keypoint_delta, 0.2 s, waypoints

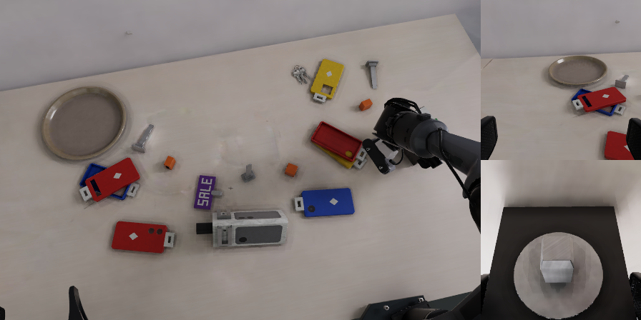R 392 696 345, 59 76 28, -44 0 90, 99. L -311 572 -4, -28 23 93, 96 10 27, 100. Camera 764, 0 92 38, 100 0 0

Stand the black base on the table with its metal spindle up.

R507509502499503494496501503
